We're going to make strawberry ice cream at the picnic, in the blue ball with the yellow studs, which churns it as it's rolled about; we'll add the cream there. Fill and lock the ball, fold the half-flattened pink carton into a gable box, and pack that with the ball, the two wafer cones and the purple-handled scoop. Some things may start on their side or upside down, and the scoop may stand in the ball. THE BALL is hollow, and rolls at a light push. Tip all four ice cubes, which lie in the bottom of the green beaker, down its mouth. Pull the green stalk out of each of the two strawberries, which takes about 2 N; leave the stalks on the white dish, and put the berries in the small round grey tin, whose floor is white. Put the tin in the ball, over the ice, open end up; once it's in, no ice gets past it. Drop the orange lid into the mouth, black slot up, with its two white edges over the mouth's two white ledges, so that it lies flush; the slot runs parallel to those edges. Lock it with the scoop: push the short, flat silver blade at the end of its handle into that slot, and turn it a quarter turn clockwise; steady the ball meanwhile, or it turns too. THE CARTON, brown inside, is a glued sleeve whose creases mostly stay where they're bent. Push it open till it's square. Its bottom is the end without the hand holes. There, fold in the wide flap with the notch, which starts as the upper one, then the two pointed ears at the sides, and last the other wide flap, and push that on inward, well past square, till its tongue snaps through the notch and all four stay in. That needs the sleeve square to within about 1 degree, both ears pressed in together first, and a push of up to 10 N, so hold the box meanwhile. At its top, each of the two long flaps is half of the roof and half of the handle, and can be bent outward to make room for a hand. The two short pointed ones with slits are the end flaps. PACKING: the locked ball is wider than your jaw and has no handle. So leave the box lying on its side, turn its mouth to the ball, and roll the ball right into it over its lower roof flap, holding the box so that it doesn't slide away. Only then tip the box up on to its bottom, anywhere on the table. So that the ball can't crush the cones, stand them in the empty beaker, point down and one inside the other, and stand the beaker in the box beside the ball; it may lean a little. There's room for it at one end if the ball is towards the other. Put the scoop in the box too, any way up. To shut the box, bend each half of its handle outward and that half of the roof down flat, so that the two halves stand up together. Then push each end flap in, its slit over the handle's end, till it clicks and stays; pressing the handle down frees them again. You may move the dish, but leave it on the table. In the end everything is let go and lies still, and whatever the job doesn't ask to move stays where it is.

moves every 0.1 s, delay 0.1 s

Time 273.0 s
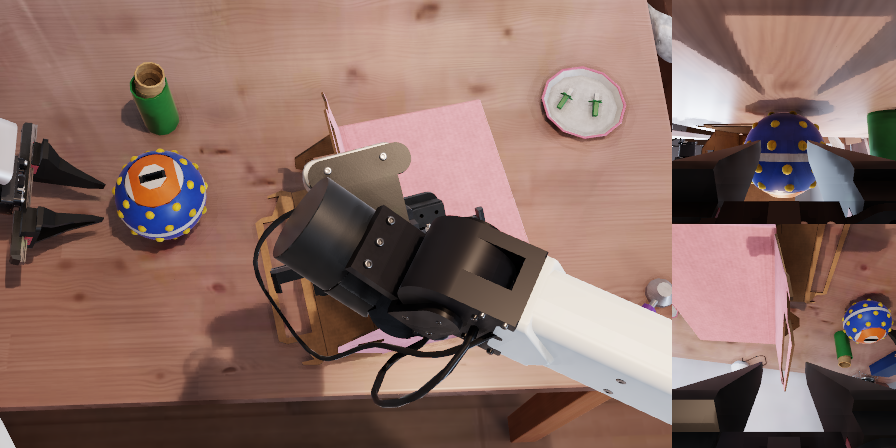C567 R505661314490578561403506476038 L432711340588547505494500600041

R505494511506505499500 L499497501
R506493512506505500500 L499494501
R506493511505505500500 L499494501
R505493511505505500500 L500495501
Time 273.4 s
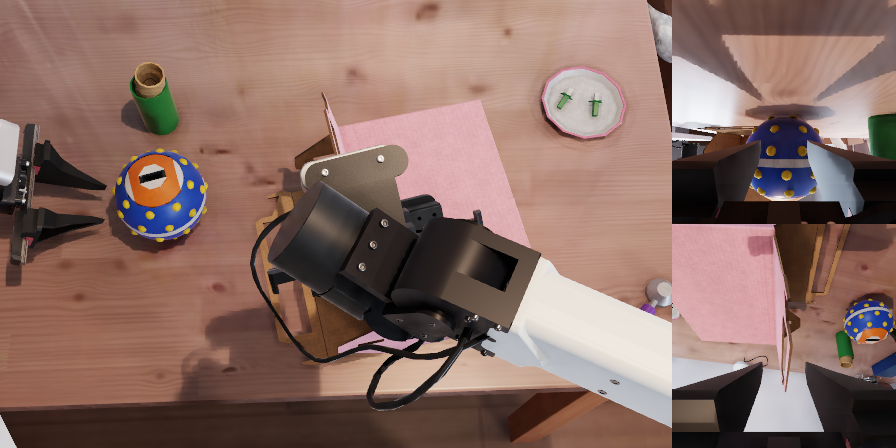C567 R505661314491578562403506478038 L432712340588547504495500600041

R505493511506504499500 L499495501
R505494511506504499500 L499495501
R506494512506504499500 L499495501
R506494512505504500500 L499496501
R505493512506504500500 L499496501
R505493511506504500500 L499496501
R505493511506504500500 L499496502
R505493511506504500500 L499496502
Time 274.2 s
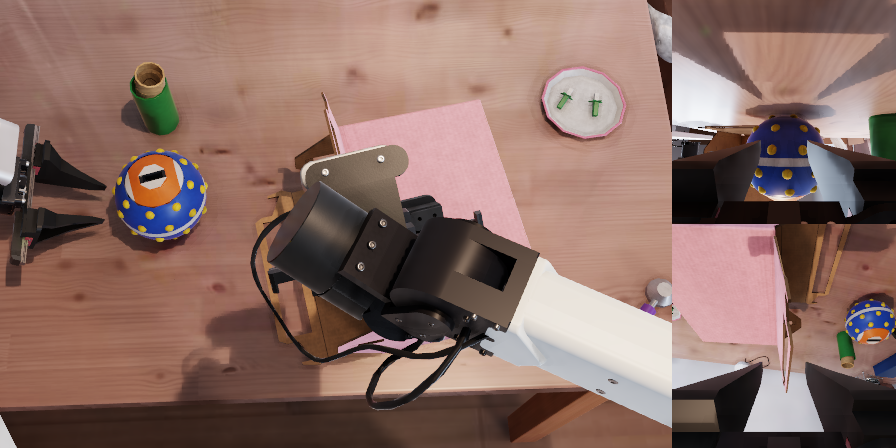C567 R505662314492578562403507478038 L432712340588547504495501600041

R505492512506504500500 L500496502
R505492512506504500500 L500496501
R505492511506504500500 L500496501
R505492511506504500500 L500496501
R505491512506504500500 L500496502
R505491512506504500500 L500496502
R505492512506504500500 L500497501
R505493511506504500500 L500497501
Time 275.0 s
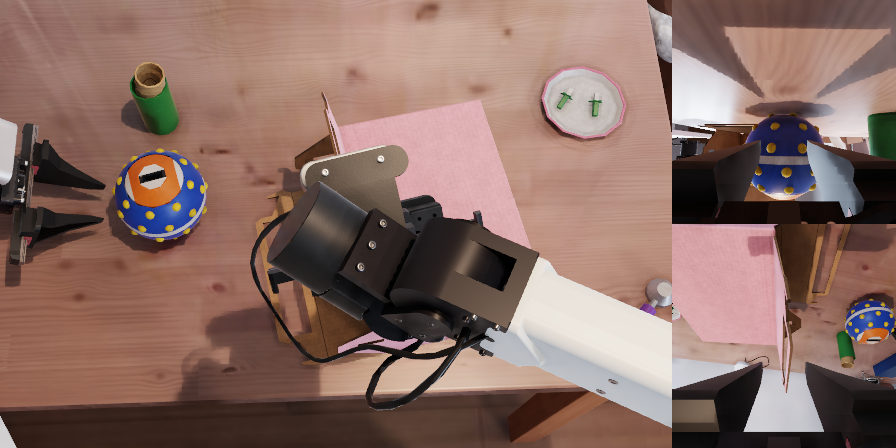C567 R505662314491578562403507478038 L432712340588547504495501600041

R505493511506504500500 L500497501
R505492511506504500500 L500497502
R505492512506504500500 L500497502
R505492512506504500500 L500497502
R505492511506504500500 L500497501
R505492511506504500500 L500497501
R505492512506504500500 L500498501
R505492512506504500500 L500498501
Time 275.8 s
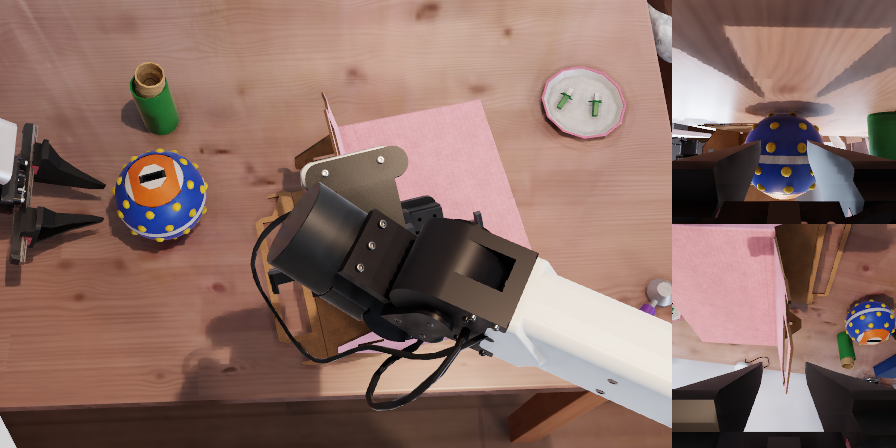C567 R505662314492578562403507478038 L432712340589546504495501600041

R505492512506504500500 L500498501
R505492511506504500500
R505492511506504500500
R504493509504503500500
R503494508504503500500
R503495508504503500500
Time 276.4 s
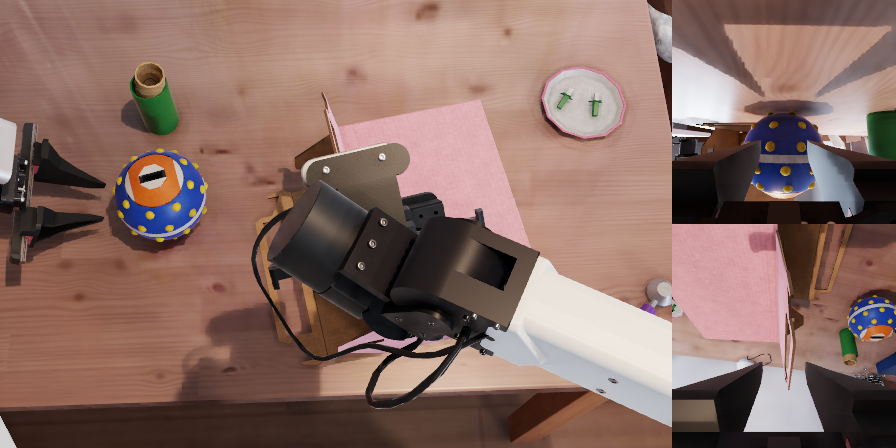C567 R505661315492577563402507479038 L432712341589546505494501600041

R504496507503502500500
R503496507503502500500
R503496507503502500500
R503496507503502500500
R503496507503502500500
R503496506503502500500
R503496506503502500500
R503496506503502500500
R503496506503502500500
R502496506503502500500
R502496506503502500500
R502497504
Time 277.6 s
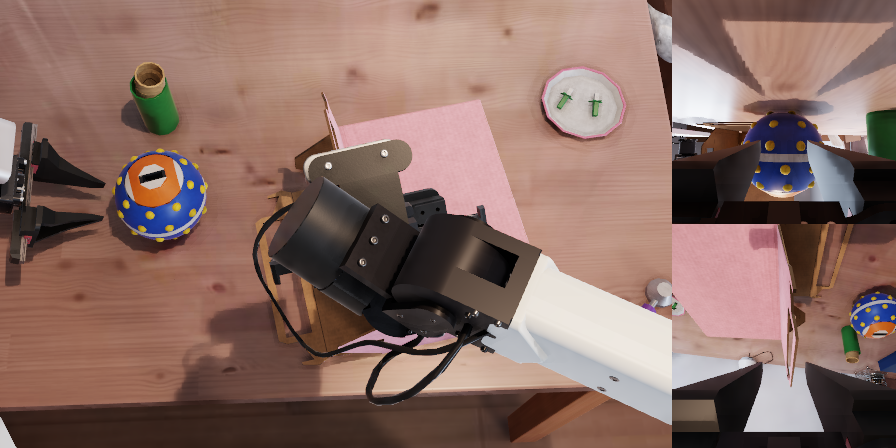C567 R506661316493577564402507480038 L432711341589546505494501600041

R502497504
R501497504
R501497503
R501498503
R501498503
R501498503
R501498503
R501498503
R501498503
R501498503
R501498503
R501498502
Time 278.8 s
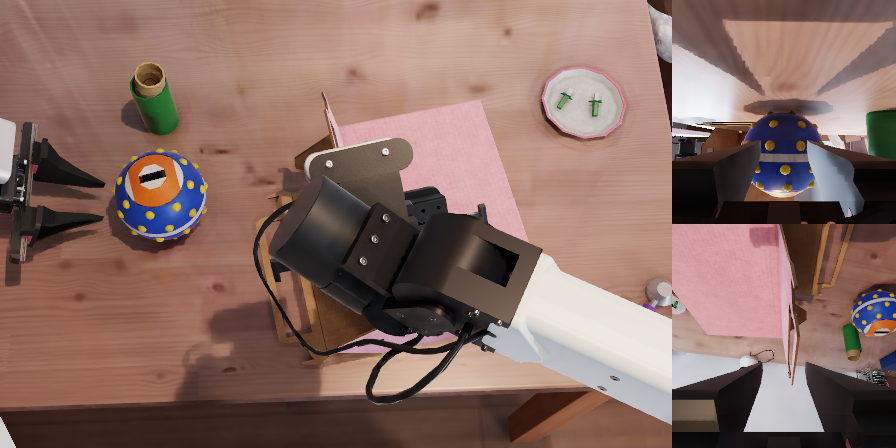C567 R506660316493576565402507481038 L432711341589546505494501600041

R501499502
hold
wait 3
R495507498502499493500
R489515496503498486500
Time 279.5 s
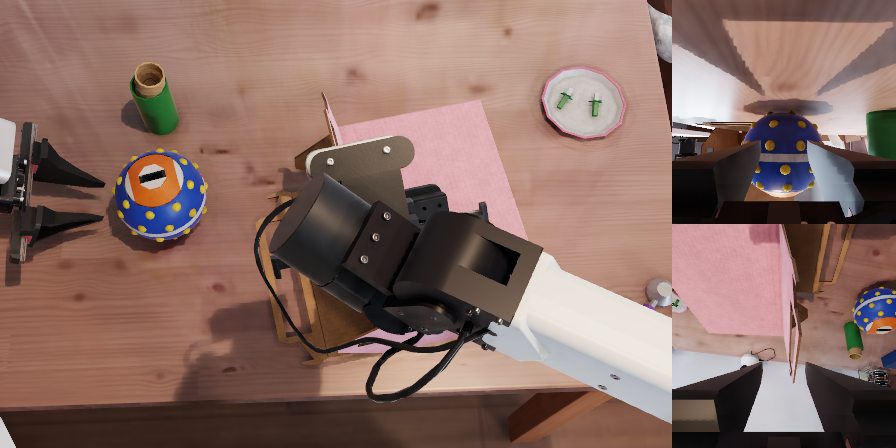C567 R506660317494575566402508482038 L432711341589546505494501600041

R494528496501498488500
R503534498500499493500
R506533501
R505530503
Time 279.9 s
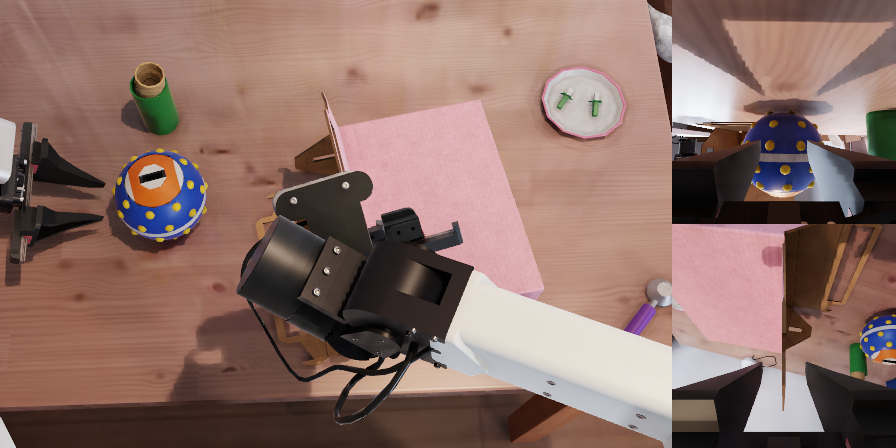C567 R505671315502574567404521480038 L432711341589546505494501600041

R502522502
R501516502
R500507501501500501461
R500502500500500501461
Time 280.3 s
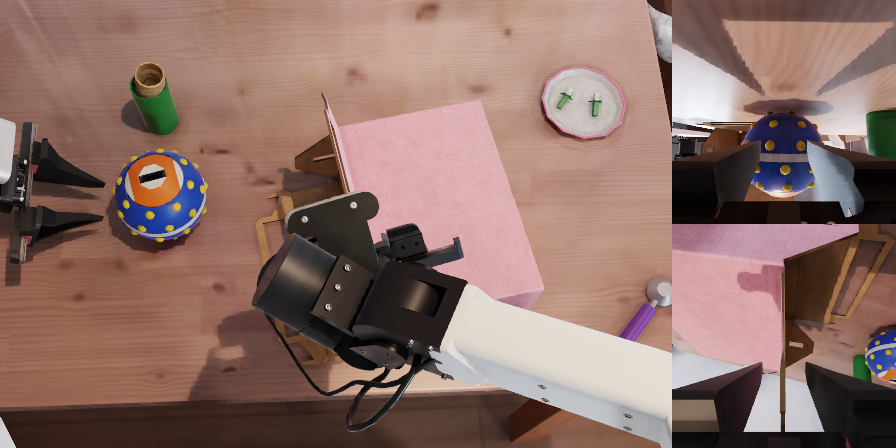C567 R506680316502574567404521480032 L432711341589546505494501600041

R500499500500500501475
R500499500500500500495
hold
hold
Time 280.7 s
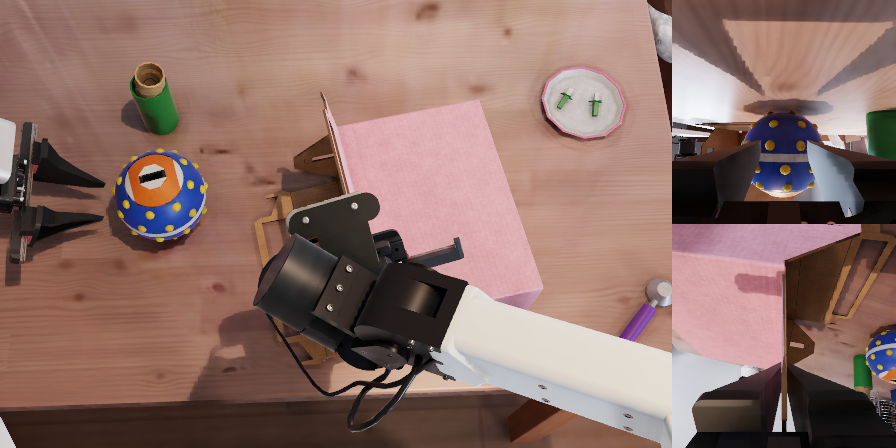C567 R506680316502574568404521480003 L432711341589546505494501600041

hold
R492500502499502502498
R484500505499505503498
R479501506499507505498
R479501506499507505498
R479501506499507504498
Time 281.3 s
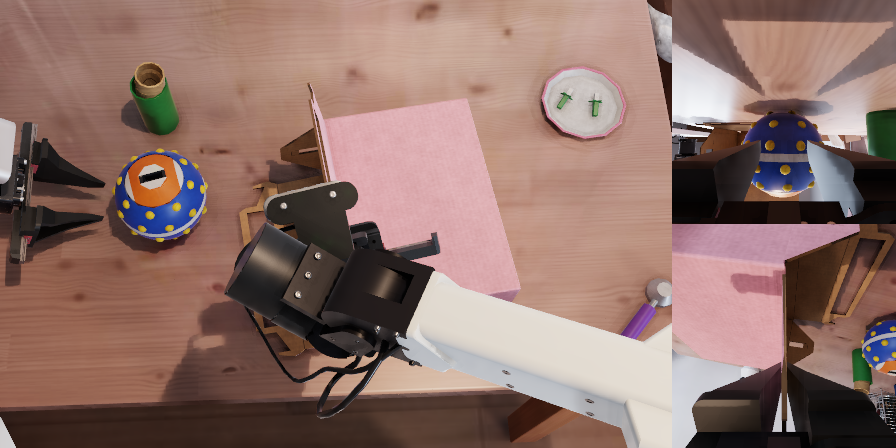C567 R501679318503574567403518484003 L432711341589546505494501600041

R479501506499507504498
R480501505500507504498
R483501505500506504498
R488501503500505503498
